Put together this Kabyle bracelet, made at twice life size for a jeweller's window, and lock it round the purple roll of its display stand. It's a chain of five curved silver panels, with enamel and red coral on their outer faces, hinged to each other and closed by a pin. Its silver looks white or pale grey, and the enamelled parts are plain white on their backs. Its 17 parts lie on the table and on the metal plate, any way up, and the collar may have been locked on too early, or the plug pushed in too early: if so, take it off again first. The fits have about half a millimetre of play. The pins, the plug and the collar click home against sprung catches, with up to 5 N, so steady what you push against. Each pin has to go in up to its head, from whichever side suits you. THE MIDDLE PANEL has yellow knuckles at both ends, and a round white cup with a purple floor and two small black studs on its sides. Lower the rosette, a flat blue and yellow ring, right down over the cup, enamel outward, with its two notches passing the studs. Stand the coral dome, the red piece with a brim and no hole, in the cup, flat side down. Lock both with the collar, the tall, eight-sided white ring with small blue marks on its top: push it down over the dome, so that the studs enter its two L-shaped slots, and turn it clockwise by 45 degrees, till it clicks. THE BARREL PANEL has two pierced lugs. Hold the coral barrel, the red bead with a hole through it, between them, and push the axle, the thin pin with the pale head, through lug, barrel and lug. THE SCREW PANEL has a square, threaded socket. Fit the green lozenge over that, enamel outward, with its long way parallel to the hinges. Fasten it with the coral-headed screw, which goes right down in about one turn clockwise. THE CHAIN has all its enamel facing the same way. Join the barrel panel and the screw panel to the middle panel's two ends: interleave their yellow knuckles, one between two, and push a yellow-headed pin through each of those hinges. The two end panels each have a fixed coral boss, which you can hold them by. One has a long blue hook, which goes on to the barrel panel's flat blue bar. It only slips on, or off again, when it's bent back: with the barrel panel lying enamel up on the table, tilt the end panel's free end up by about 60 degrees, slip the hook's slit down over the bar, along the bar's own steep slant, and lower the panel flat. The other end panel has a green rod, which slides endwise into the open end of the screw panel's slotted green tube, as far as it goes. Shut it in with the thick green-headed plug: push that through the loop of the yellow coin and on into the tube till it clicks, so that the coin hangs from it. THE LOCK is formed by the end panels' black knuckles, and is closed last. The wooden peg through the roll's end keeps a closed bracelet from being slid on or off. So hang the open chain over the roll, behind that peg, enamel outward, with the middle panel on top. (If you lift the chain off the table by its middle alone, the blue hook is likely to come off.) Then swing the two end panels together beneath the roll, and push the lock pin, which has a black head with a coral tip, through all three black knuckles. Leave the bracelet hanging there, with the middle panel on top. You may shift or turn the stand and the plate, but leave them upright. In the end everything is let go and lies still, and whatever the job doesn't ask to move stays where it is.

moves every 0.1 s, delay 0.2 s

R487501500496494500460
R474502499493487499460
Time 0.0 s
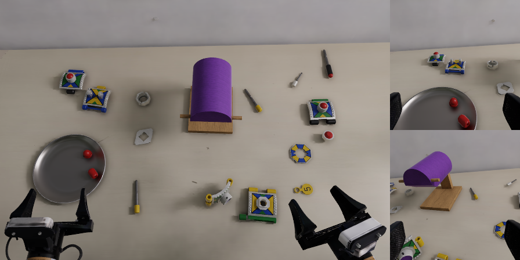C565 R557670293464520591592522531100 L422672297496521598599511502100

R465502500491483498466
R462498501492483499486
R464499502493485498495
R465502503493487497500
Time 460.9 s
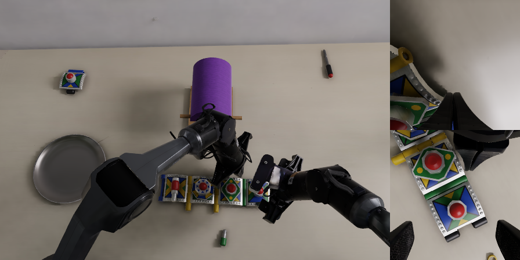C565 R539694304471593522554497584093 L524713319528594482556499583000

R529479505499523501500
R526482503499520501500 L506490490498497499537
R523485502499518501500 L512480480497495498537
R521487501500516501500 L517472473495493496526
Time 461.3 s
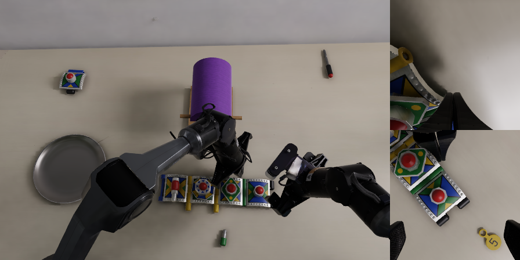C565 R548687305476593527573499569099 L524712319528594482556499583010

R515491500500512500500 L516477475496494496507
R515492500500511500500 L516477472494494496500
R517491500500512500500 L515475470494494497500
R519489500500514501500 L516471467493493496500
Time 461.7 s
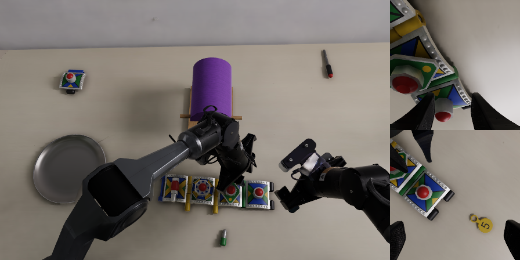C565 R552683305479593530582499558099 L527704312532593482551499586036

R515492500500511501500 L514477473494494497500
R517490498500513501500 L505484469496495500500
R521488497500516500500 L497490463498495504500
R519489498500515500500 L495493467499495505500
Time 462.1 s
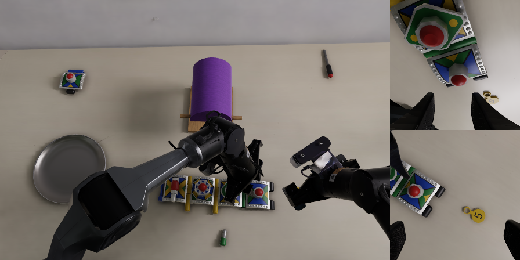C565 R557680304483593533588500547099 L530697304535591480546502589036

R513494499500509500500 L497499474505503504500
R506498500500504500500 L497504480510511502500
R503500501 L498506482514517501500
R502500501 L500505482515520500500
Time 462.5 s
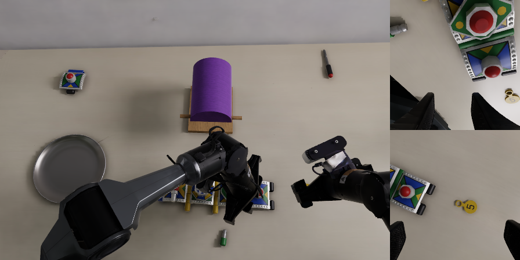C565 R561677304487593535593500536099 L527695293529594481547503588036

R502500501 L501504483515521499500
R502500501 L501503484514522498500
R502500501 L501502485514522498500
L502502485514522498500
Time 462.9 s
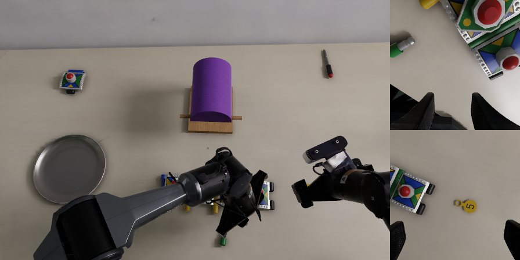C565 R562677304487593535593500536099 L526697287525596488567492574036

L502501484514522499500
L501502485513523499500
L499502485512523500500
L497503486512523501500
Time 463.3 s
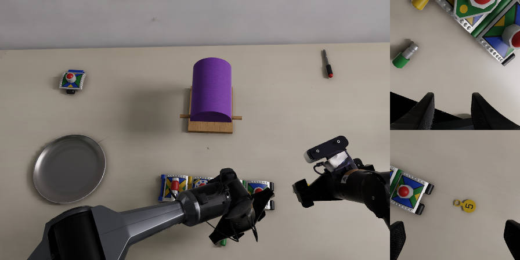C565 R562677304487593535594500535099 L525697281523597495583483554036

L494504486512523503500
L492505487512523504500
L489507487511523506500
L487508488510522507500
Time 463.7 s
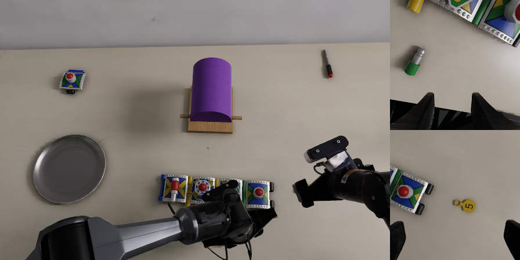C565 R562677304487593535594500535099 L522699276519598501594482529036

L492505492507515505500
L491504494506513506500
L490504495505512506500
L489504495505513507500
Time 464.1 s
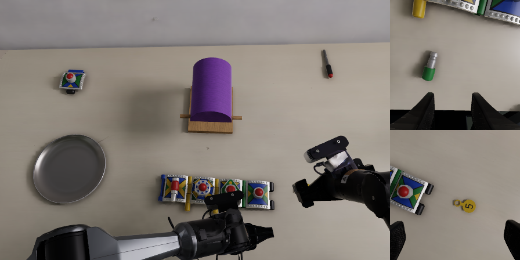C565 R562677304487593535594500535099 L518701274513599507599486509036

L491503495504510505500
L493502496504509505500
L493502497504508505500
L492503497504509505500
